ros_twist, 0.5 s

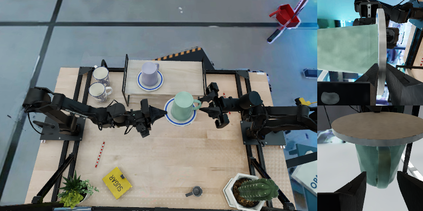R 35 -145 307, -14 95 28, -98 -17 6, 35. L 10 -2 269, 18 -98 0, -6 -1 -100, 7. Camera -289 16 1026, 40 1 -92, 2 -100 0

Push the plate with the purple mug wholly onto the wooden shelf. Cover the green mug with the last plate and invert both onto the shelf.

right_twist: {linear: {x: 0.010, y: -0.058, z: -0.017}, angular: {x: -0.02, y: 0.00, z: -0.01}}
right_gripper: {position: 0.036}
left_twist: {linear: {x: 0.000, y: 0.001, z: -0.001}, angular: {x: 0.00, y: 0.01, z: 0.00}}
left_gripper: {position: 0.000}
